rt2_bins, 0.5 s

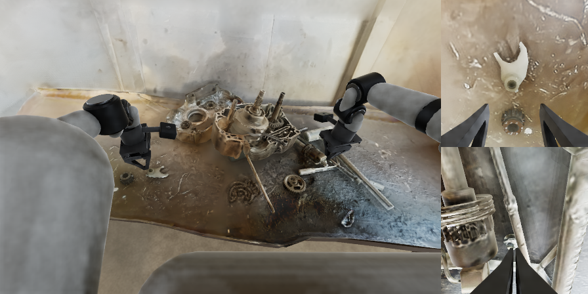R 531 -285 31, 2 5 -100, 30 -95 -5, 2. L 470 276 78, 2 -7 -100, -97 -23 0, 48. Base. Camera 62 58 550, 70 0 -72, 1 -100 0

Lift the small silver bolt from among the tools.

0 129 128 125 128 128 128 247 128 128 128 128 128 128 118 128 128 128
